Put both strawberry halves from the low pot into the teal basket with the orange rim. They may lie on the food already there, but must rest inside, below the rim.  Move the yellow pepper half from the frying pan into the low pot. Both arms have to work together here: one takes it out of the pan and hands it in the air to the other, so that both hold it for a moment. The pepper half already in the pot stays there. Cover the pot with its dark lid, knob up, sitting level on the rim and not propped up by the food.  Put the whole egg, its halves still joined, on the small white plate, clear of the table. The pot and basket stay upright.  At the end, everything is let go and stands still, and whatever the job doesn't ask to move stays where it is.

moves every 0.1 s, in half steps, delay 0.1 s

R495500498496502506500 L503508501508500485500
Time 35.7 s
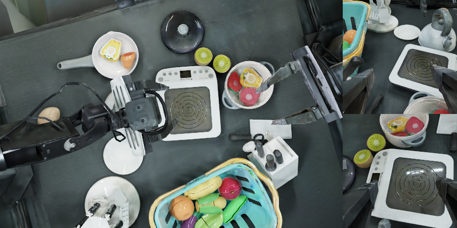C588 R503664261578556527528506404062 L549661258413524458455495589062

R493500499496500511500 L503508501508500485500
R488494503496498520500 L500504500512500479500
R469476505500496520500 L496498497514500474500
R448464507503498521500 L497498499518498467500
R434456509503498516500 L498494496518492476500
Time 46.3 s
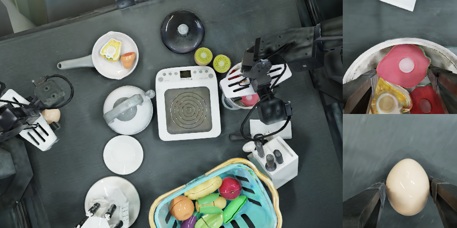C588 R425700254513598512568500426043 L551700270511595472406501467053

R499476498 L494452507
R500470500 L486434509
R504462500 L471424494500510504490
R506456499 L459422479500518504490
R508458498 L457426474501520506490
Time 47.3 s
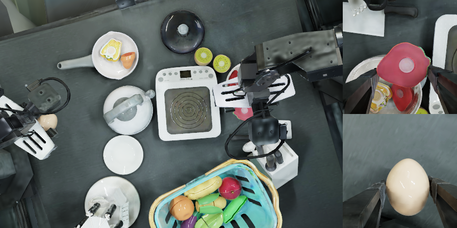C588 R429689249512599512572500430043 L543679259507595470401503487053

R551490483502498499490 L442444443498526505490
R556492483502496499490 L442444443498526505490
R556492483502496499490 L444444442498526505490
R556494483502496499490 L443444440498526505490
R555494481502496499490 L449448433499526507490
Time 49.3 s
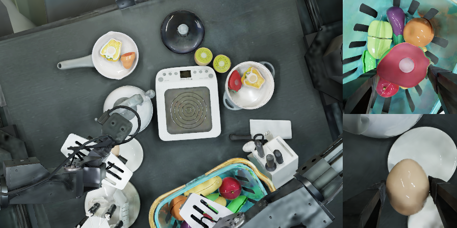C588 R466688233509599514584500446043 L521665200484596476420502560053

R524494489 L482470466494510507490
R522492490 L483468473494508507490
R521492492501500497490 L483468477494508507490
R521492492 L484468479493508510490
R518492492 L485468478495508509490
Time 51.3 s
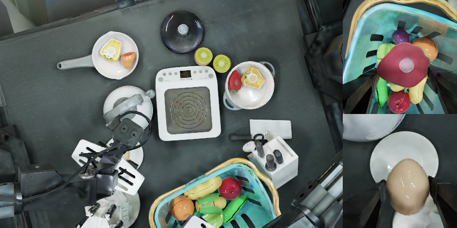C588 R472687231509599514585500447043 L518661191478594476426500568053

hold
R502518499 L503530501
R503536501 L505558502
R498536501 L508556503
R492536502 L509566505
R489534501 L511576506
R487536501 L511584506
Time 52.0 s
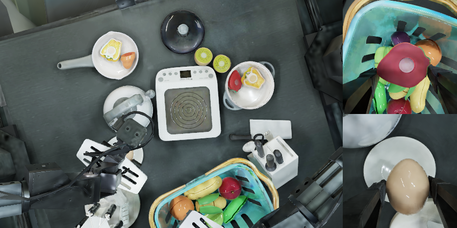C588 R474691231511598515584498446043 L518670190476594475427500568053

R487530501 L513572505
R487526501 L513568505
R487526501 L513566505504500494490
R486524502 L513564505504500494490
R487522500 L513562505506500495490
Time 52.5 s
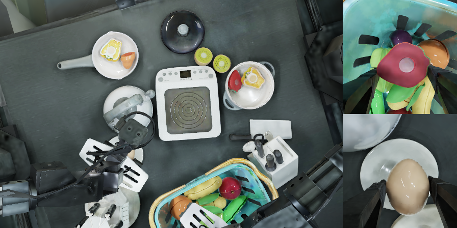C588 R474695231512598515584498446043 L518679191475593473427500568053

R487518501 L513552505506498495490
R487518501 L515548504506498495490
R486520502501498506490 L515548504504498494490
R487520500 L513552505506498493490
R487520500 L513550505506498495490
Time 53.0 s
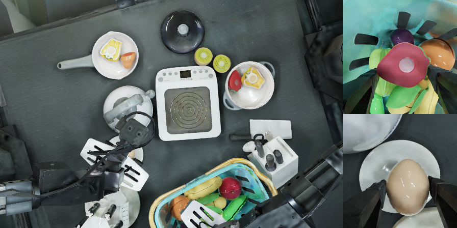C588 R474696231511598515584499446043 L518683191475593473427500569053

R487520500 L514550507506498495490
R487518500 L513546505506498495490
R486516498 L513540505506498495490
R487514500 L513536505506498495490
R487512500 L513534505506498495490
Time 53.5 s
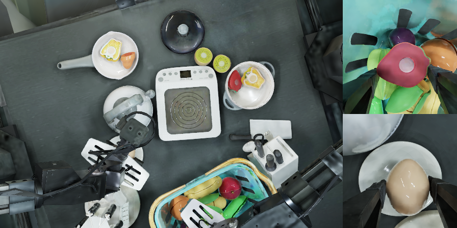C588 R474697231511598515585499447043 L518685191475593474427500568053

R487512500 L513534505506498495490
R487512500 L515532504504498494490
R490510498 L511526504
R493506499 L505516502
R496504502 L503508501
L503502501
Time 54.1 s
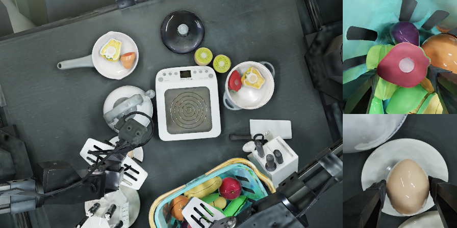C588 R472699231509598515585500447043 L520689191477594475427500568053

hold
hold
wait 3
R500500500499500498514 L500498500500500500514
R500500500500498500514 L500498500501500502510
R500498500500498500510 L500498500501500502508
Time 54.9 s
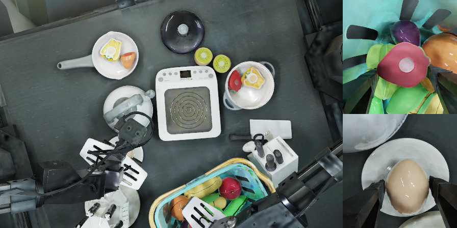C588 R472699231509598515585500447050 L520690191478594475427501568056

hold
hold
hold
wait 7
R501492497 L498486501
R501484497 L498472501
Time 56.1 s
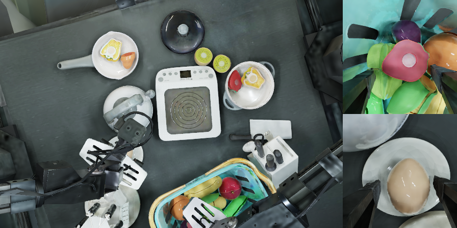C588 R472699231509598515585501447056 L520690191478594476426500568061

R501476497 L497442499
R503472496 L494418496
R502470495 L494402496
R503468492 L494398501
R503466492 L495400503
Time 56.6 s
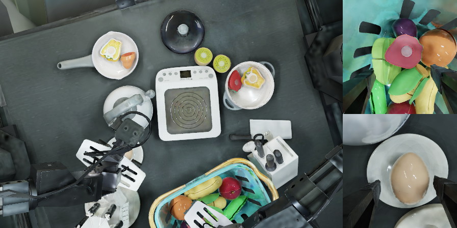C588 R471695231508599515586501448056 L521679192479595477426500568061

R502476495 L496426500
R497462504501500497500 L501436522497514504500
R493444512503498496500 L506440546497526504500
R487436524503494496500 L512454567497534504500
R484438532503494496500 L513476580499538503500
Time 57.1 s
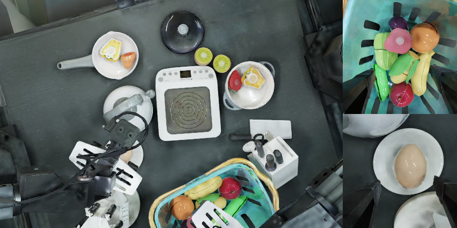C588 R470687231508598516586501449056 L523664197475594478434500575061

R486456531503494496500 L508490565501530502500
R487460535503492496500 L510498564501528502500
R483458539504492498500 L513500571501532502500
R484464536504494498500 L510500564501528502500
R486462540505492497500 L511502566501530502500
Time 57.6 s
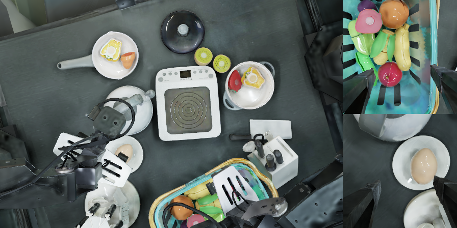C588 R466678237509598518589501454056 L526662212469594485455500589061

R484456541505492497500 L514504573501534502500
R487462537504492498500 L512504563503528501500
R485462538505492497500 L512508567503528501500
R485460543505492497500 L515512575503534501500
R487462539505494497500 L513508565503530501500
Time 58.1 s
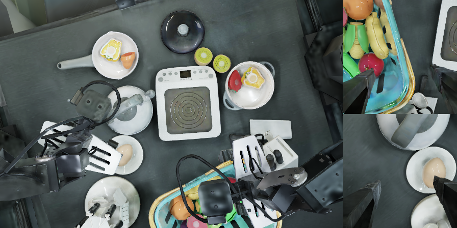C588 R462670244509597522591501459056 L530662226465593493478499598061

R488468545505492497500 L515512566503528501500
R488470554505490497500 L519516573503532501500
R490474549505490497500 L514514564503528501500
R497484554505488497500 L515516566504530500500
R503496558505488497500 L521520572504534498500
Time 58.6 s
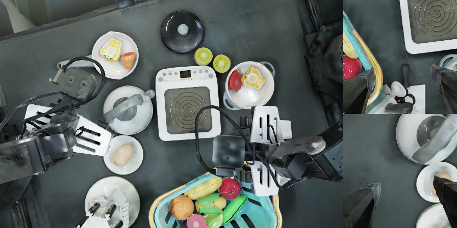C588 R459664253508596525594501466056 L534663240462593501502500600061

R504500556505490497500 L519518564504528498500
R510514555506492499500 L518518567504530498500
R516522557506492499500 L521520574504534500500
R514522549506492499500 L517518565504528498500
R514526549506492499500 L521520568505528497500
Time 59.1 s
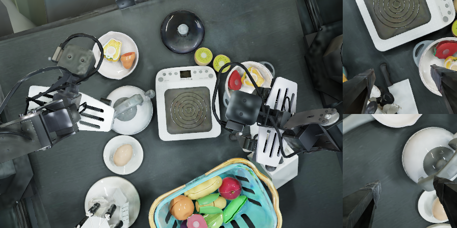C588 R460665264507595529596501473056 L539664254463592510527501596061

R518532549504492500500 L523524573505532497500
R517530545504492498500 L521522568505530497500
R519532551504490498500 L522530569505532497500
R522536556505490497500 L523538573505538497500
R517528545504492498500 L517534556505528496500
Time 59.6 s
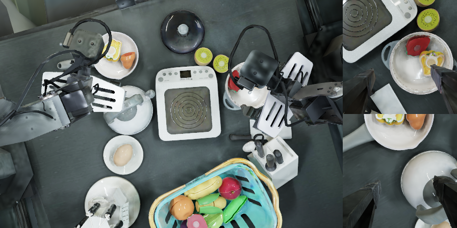C588 R463672273506594532598501478056 L544667268465592519550501587061

R515528546505492497500 L513540542505528496500
R515528546505492497500 L508546532503530496500
R514526544504492500500 L506548528505528496500
R511522537504494500500 L505548520506522495500
R510516531 L504546514506518495500
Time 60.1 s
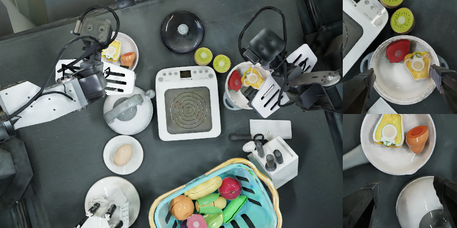C588 R467678281505593535599501484056 L546674276469592526569503573061

R507514525504496498500 L502542510506514495500
R506510522 L501538506506510493500
R505508520 L503534505506508493500
R504506518502496499500 L503532505506508495500
R505506520 L503530505505506496500
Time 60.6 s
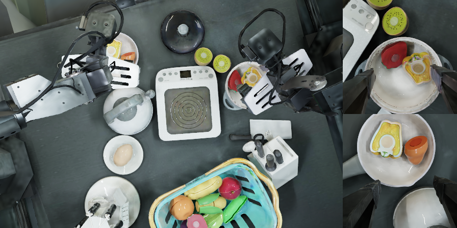C588 R468681284505593537599500486056 L546679277472591530576503564061

R504506518 L504532505506506493500
R501506517 L504528503506504493500
R501502513 L504522503506502493500
R501502511 L504516503505500496500
R500500509 L504514503505498496500
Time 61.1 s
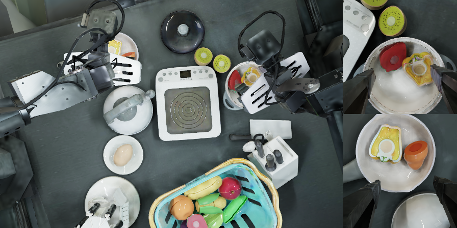C588 R469682286505593537599500487056 L546682277474591531579502561061

R500500509 L504514503506498493500
R500500509 L504512503506498493500
R499500507 L504510503
R500500504 L500504500
hold
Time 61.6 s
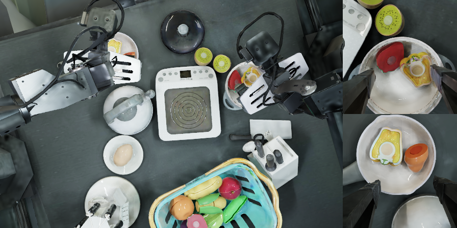C588 R469682287505593537599500487056 L547684277475591532579500561061

hold
hold
hold
hold
R500502500 L497504508504502494460
R498504501502504499500 L500512518508502483460
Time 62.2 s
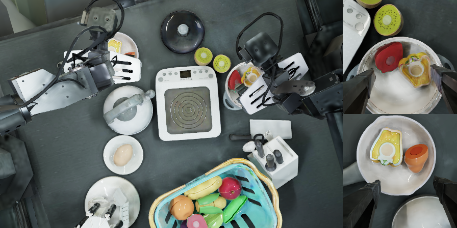C588 R469682287505593537599500487056 L547684277477591533579498561054

R497506504503508501500 L499522522510504480460
R493508503501508502500 L501528526510506480472
R489512501499508503500 L498534523506504489486
R487514500499508503500 L497538521502504495500
R488514497500508504500 L497536517
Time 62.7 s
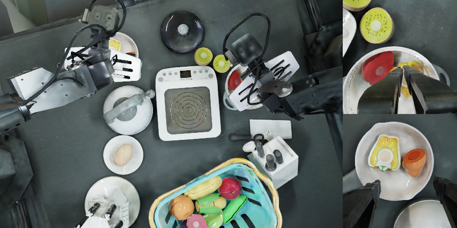C588 R469682288507592539598500483056 L547690281488591539578484560000

R487512495502508504500 L503532516
R488512497501508502500 L503530512500500500500
R488512497501508502500 L502534508500496500500
R487510500501508502500 L495528504497482504500
R488508499501508502500 L493522503496472506500
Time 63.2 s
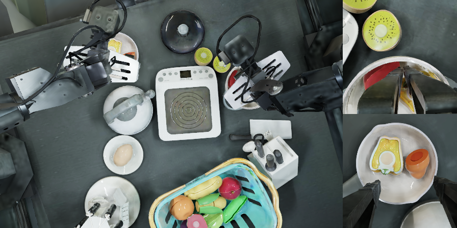C588 R468684289509592539597501477056 L545696282486591538576485564000

R488506499501508502500 L488514497495464509500
R488508499501508502500 L483506492492462511500
R488508499501508502500 L487502491493462508500
R488508499501508502500 L490502493494462505500
R488506499501508502500 L494500492495460504500
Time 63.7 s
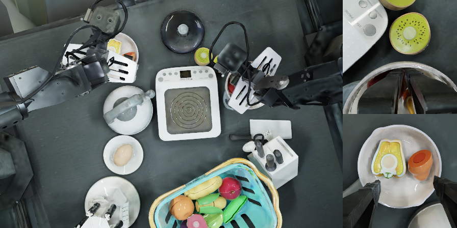C588 R468686290510591540596501472056 L540698280471591528554492584000

R488506497501508502500 L493500490495460503500
R488506499501508502500 L496500486493460503500
R488506499503508501500 L497500484493462503500
R488506499503508501500 L500500482489462501500
R488506499503508501500 L504500480488462499500
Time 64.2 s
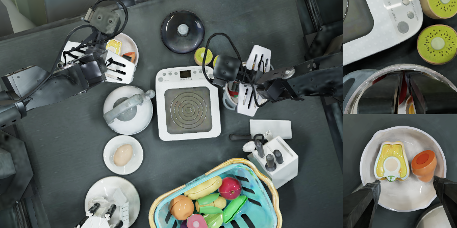C588 R467687291512591540594503466056 L538698276462592513521495598000

R490506498501510502500 L509496481487466495500
R488504499500508500500 L514496478486468493500
R490504498500508500500 L516494477485468492500
R490504498500508500500 L513492476484470490500
R490504498502508499500 L516492477484472485500
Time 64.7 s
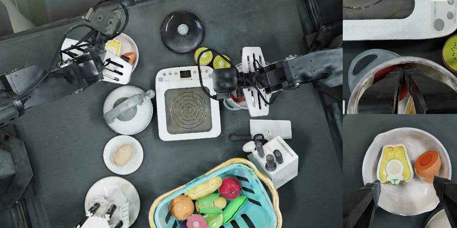C588 R466688292514590540592504460056 L540698271467594494486502599000

R489506496502506499500 L515490475485472483500
R489506496501508502500 L519492480489472481500
R490504498501508502500 L523492483491472480500
R488506499501508502500 L523494493492474482500
R489506496500508500500 L525496502491476485500
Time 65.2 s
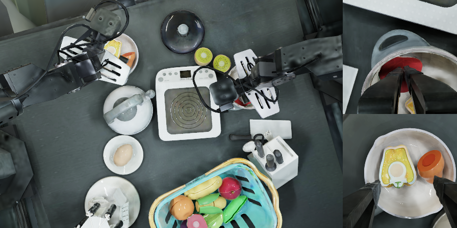C588 R465690293516590541589505455056 L546697267485597480460512591000

R489508496500508500500 L516492506494474496500
R489506496502506499500 L506484504494468507500
R489508496500506500500 L499480503495466513500
R489506496501508502500 L497480504495468518500
R489506496501508502500 L499482507495468518500
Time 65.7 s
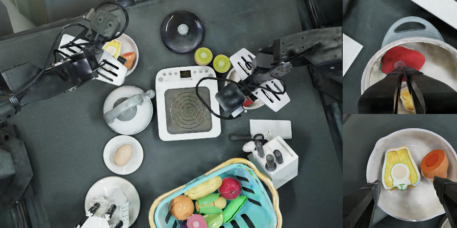C588 R464691293518589541586505450056 L548694268490596474436514576000

R489508496500508500500 L504484509496468515500
R490508498500508500500 L508488512495470513500
R489508496500506500500 L510490513497472512500
R491508495 L509494509495482509500
R492508493501504502500 L511496508495480509500
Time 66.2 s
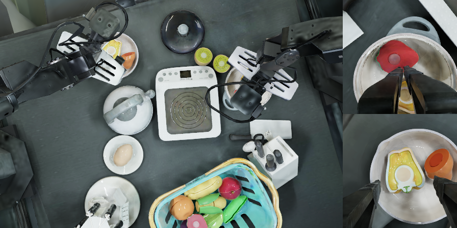C588 R464692294520589541584506446056 L547691270486594470416505554000

R490508493501506502500 L511494510496474511500
R490508493 L509496509497482508500
R490506493 L509500505496496502500
R492506493 L507502501
R492506493 L506502499
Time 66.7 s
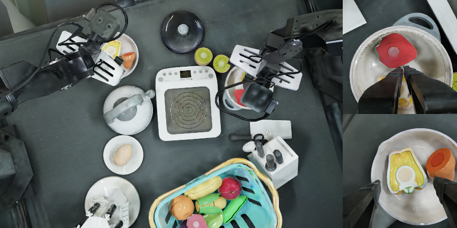C588 R463692295521588542582507444056 L548690272485593467409500541000

R492506493 L508502498
R496502495 L506502499
L504500500
hold
hold
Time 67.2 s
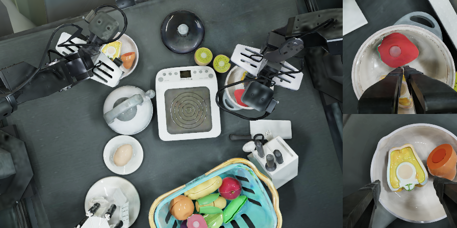C588 R462693294521589541582507443056 L549690272485593466409501542000

hold
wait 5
R499504498 L499504498497490504540
R499506498 L498508496496478506540
R499508498 L498512496494474505540
R500510500499498498500 L502514495493474503528
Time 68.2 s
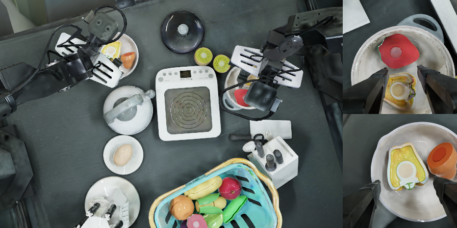C588 R462693294521589541582507443056 L548691271486592463406499534037

R502512499 L499518494495482503515
R502514499498496501500 L498522490496486502506
R499512498 L499518494498492501500
R501514497 L499516494
R503516496498498501500 L501518493
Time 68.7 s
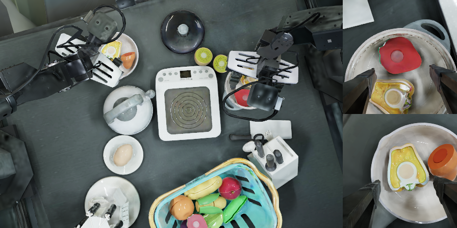C588 R462694294521588542583506445056 L548694271488590459403497522059

R503516496 L500518491
R502516495 L502518490
R502518495 L503518488
R502518495 L501516488
R502516495 L503512492
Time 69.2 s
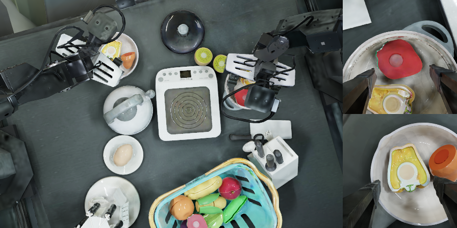C588 R462695294521588542584506446056 L547697270487590459403497523059

R502514495 L504508494
R502512495 L505506496
R502512495 L505504496
R502512495 L505504496
R502510495 L505504496
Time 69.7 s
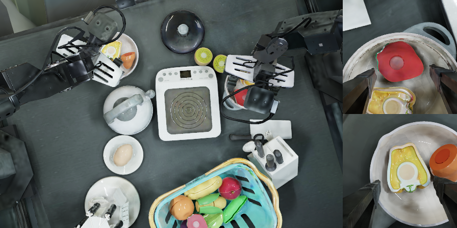C588 R462695294521589542584506446056 L547698269488590459403497523059

R503504496 L503504496
R503502496
hold
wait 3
R501504502500498500494 L498504496503498501493
R501510502500498500494 L497510495506494504493
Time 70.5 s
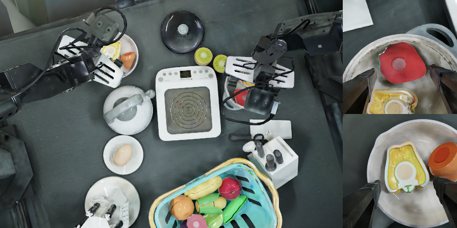C588 R462696294520589541584506446055 L548698269488590459402497522058

R502512504 L498512492507490506500
R504508503 L498508496504494505500
hold
hold
hold
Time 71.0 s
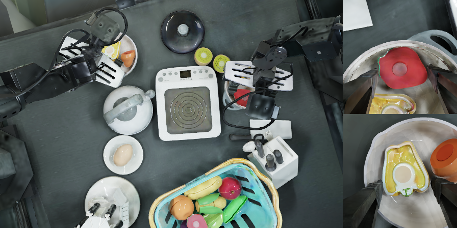C588 R462698294520589541584506446051 L547700268488591461402494517053

hold
hold
R500498500502500499483 L502500499500500500460
R500498500502500499483 L500500500500500500460
R500498500500502500487 L500500500500500500464
R498498501500500500487 L500498500500500500465
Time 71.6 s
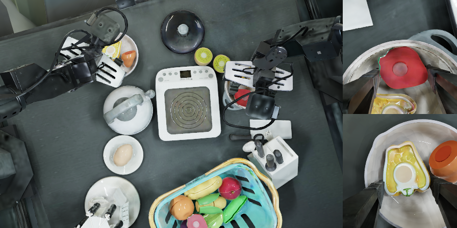C588 R463698294520589542584506446047 L547700268488591461402494517049

R498498501500500500487 L500500500500500500465
hold
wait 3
R500492500 L501486502
R500486500 L502474504
R500478500 L500448509
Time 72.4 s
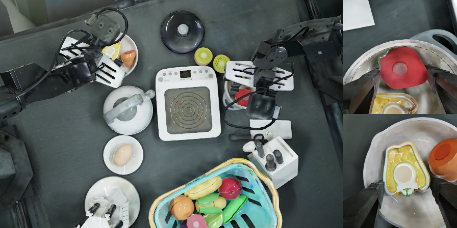C588 R462698294520589541584506446047 L548699268489591461402495517048

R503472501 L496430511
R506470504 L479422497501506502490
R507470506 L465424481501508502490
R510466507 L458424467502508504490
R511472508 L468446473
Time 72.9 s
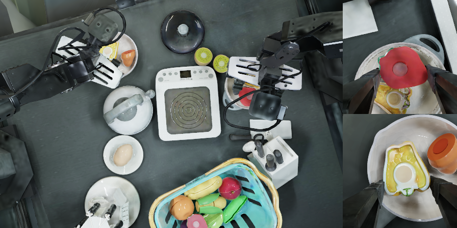C588 R461695293518590540584507446047 L547686266489592462402497521041

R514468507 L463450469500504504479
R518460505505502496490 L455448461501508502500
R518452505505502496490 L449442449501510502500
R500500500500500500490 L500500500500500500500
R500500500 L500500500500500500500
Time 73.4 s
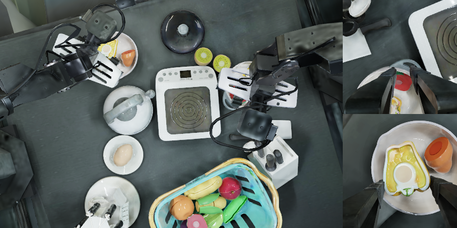C588 R462690293519589541584507446047 L541678259488592463403497524014

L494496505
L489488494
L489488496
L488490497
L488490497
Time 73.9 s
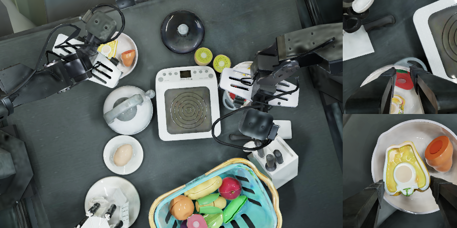C588 R461691293518590540584507446047 L542679260489593464403499525014

L494498511497514504540
L505508524496528502540
L513516538496538502535
L519522546498542501516
L520522543497538499506
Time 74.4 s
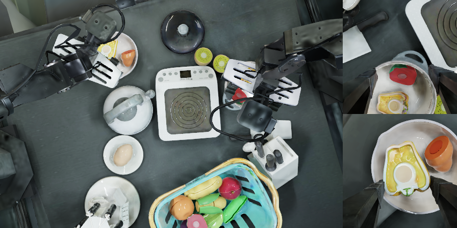C588 R461691293518590540584507446047 L543680263483592465408498540058

L520520537497532499500
L516516530497528499500
L512512521498518501500
L510510517498516501500
L508510518500516500500
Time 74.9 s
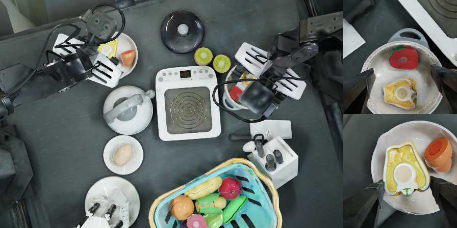C588 R462690293518590540584507446047 L546683269476591467418499557061

L508512518499516498500
L511512519499514498500
L509512520499516498500
L510512517497516499500
L506508513500510500500
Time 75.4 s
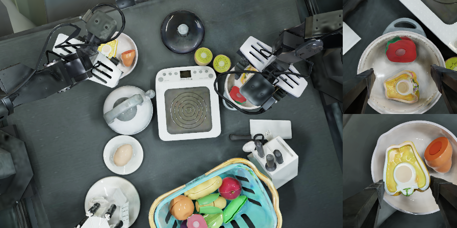C588 R462691293518590540584507446047 L547684272473591469424500565061

L504506509500506500500
L505504506
L505506506
L504504505
L503504505
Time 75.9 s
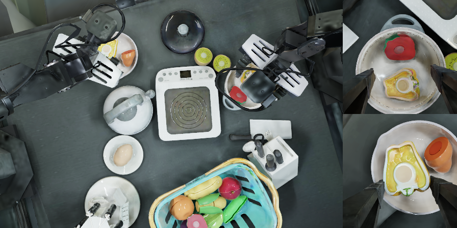C588 R462691293518590540584507446047 L548685273472591470426499567061

L502504504
hold
hold
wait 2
L497516495501490506492
L495530489504480514492
